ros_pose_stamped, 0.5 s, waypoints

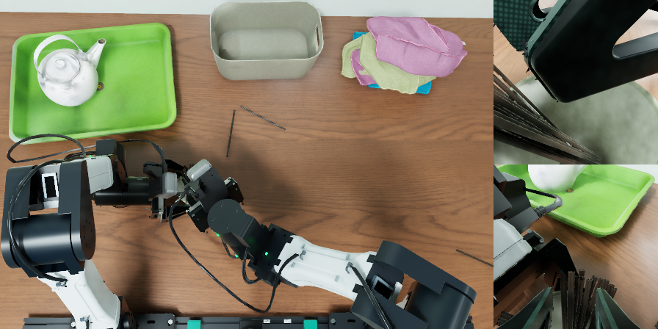R 281 116 129, 73 58 -36, 62 -78 2, 25. L 274 118 63, 6 -97 -23, -100 -6 0, 66. Camera 44 39 904, 33 -3 -94, -1 -100 3
right_pose: {position: {x: 0.2809, y: 0.1158, z: 0.1294}, orientation: {x: -0.776, y: -0.279, z: -0.537, w: 0.178}}
right_gripper: {position: 0.0252}
left_pose: {position: {x: 0.2742, y: 0.1180, z: 0.0634}, orientation: {x: 0.572, y: -0.539, z: 0.452, w: 0.423}}
left_gripper: {position: 0.0660}

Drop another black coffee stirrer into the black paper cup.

right_pose: {position: {x: 0.3008, y: 0.0803, z: 0.1387}, orientation: {x: -0.807, y: -0.326, z: -0.464, w: 0.166}}
right_gripper: {position: 0.0262}
left_pose: {position: {x: 0.2740, y: 0.1179, z: 0.0635}, orientation: {x: 0.572, y: -0.538, z: 0.451, w: 0.424}}
left_gripper: {position: 0.0655}
